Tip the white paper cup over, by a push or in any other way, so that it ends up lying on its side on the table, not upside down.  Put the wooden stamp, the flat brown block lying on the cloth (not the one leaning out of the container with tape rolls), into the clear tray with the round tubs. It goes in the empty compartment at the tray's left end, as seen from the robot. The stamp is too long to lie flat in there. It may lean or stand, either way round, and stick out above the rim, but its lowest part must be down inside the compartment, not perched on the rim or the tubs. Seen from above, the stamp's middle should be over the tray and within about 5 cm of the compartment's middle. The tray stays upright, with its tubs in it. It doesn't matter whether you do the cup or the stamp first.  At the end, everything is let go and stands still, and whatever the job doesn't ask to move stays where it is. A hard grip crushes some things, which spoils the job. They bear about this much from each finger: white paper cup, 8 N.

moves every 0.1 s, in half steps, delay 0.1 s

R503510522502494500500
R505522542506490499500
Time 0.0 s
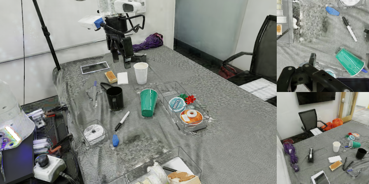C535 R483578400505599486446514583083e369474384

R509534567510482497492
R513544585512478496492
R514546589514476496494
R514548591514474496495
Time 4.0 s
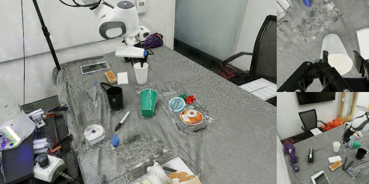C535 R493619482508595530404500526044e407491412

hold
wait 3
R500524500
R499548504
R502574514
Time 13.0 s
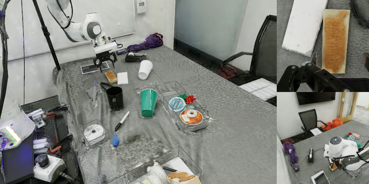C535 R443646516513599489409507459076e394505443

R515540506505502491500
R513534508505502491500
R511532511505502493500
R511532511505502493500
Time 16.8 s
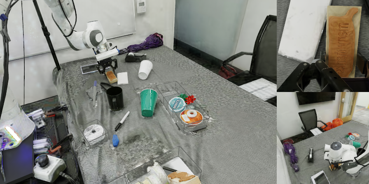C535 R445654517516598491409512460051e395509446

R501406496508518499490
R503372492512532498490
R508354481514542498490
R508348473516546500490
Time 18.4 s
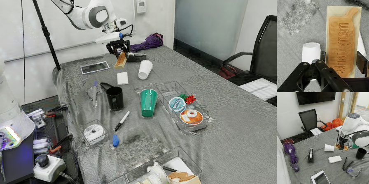C535 R475616498523597505407520532051e393488423

R557500474512522500490
R561502476514524500490
R574504468516528500490
R561506476512522498490
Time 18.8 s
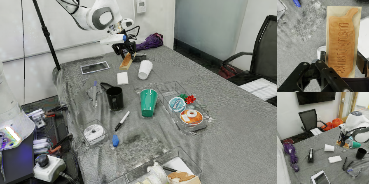C535 R483614492524597508412519544051e395488421

R567508473512522498490
R571512474512524498490
R581512471514528498490
R568512481510522499490
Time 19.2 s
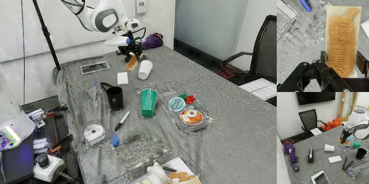C535 R492614485526596510418517555051e398489420

R574512480512522498490
R582510481514524498490
R594510476514528498490
R579510486510520499490
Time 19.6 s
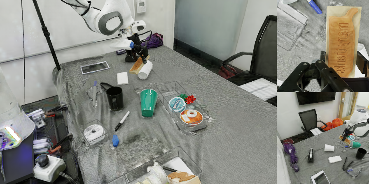C535 R501614479529595511426515565051e401490419

R581512483512522498490
R584512483514524498490
R594512478514528496490
R579512488512520496490
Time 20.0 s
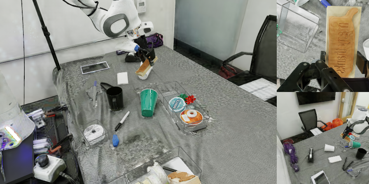C535 R511614473531594512434512575051e405492418

R581514485512520498490
R586516483512522498490
R596516477514526498490
R579516488512520498490
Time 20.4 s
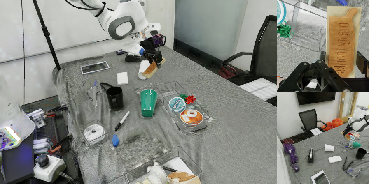C535 R521614467533593512443509582051e409494417

R581524487512520498490
R581530487514522496490
R583534487514524496490
R577534490512520496490
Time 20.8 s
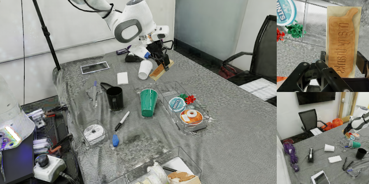C535 R530615461536592513453506588051e413498417

R568536495512518498490
R557534503512516498490
R549532506510514499490
R543530508510512499490
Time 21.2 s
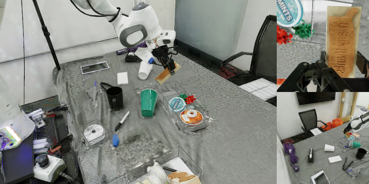C535 R536618458538592513461503592051e417501417

R540528509508510497490
R538526509508510497490
R537526507508508499490
R537526505508508499490
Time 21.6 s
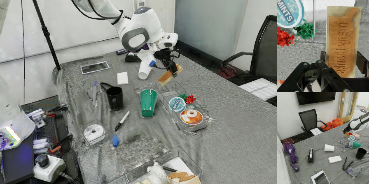C535 R538621457539591513465502594051e419503418

R535522505508508499490
R530520510506506499490
R526518513506504499490
R522516515
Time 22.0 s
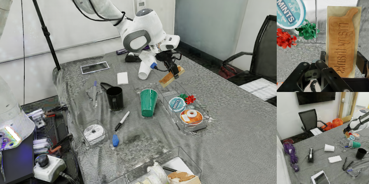C535 R540622456539591513468501595051e421505418

R520514515
R520514515
R518512512
R515510506
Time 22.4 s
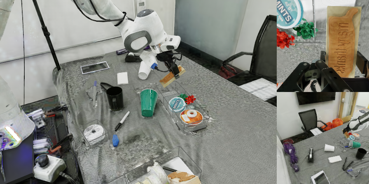C535 R542623458539591514469499595051e422506418

R508506503
R504502501
hold
R496496501
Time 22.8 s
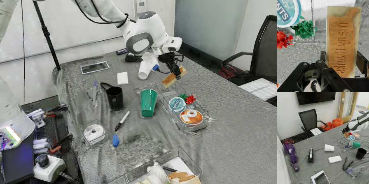C535 R543624458540591514470498595051e423508418

R496496499
R496496499
R496496499
R496496499
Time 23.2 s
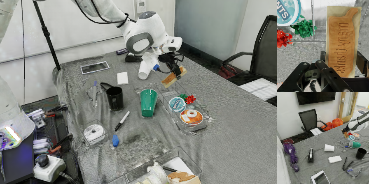C535 R543624458540591514469499595051e423508418

R496496499
R496496499
R496496499
R500514500
R504532501
R504554501
R504570501
R508574501
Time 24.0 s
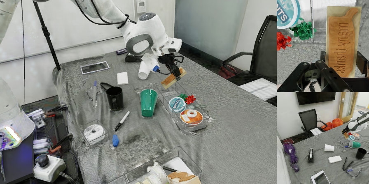C535 R542628458539591515469498595051e424510419

R510566503
R512554502
R515544504
R513536504
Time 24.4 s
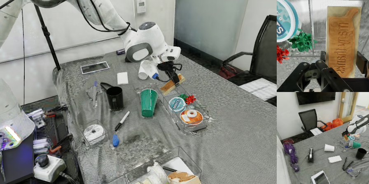C535 R542636458539591514469499595051e427514419

R513532504
R511530505
R510530503
R510532503
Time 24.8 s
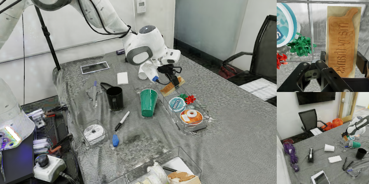C535 R542639458539591514469498595051e428516420

R510528503
R512522502
R513518504
R513514504
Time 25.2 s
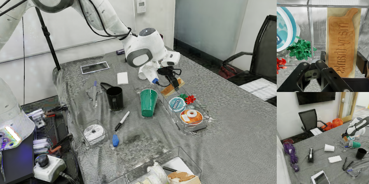C535 R542641458539591514469498595051e429517420

R511512505
R511512505
R508512503
R506510501
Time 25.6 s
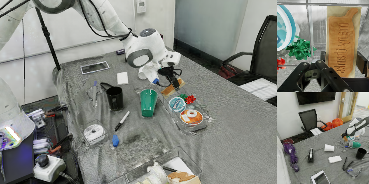C535 R543642458539591514469498595051e429518420

R504506501
hold
hold
R498496500
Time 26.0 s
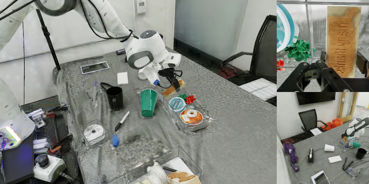C535 R544643458540591514469499595051e430519420

R498496500
R496498499
R496498499
R496498499
R496498499
R496498499
R496498499500502500514
R496496499500502500514
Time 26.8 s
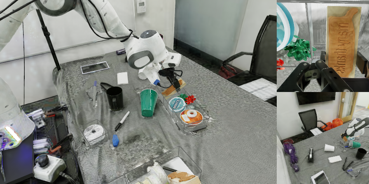C535 R544643458540591514469499595051e430519420

R496496499500502500514
R496494499498500500508
R490474497
R485456496
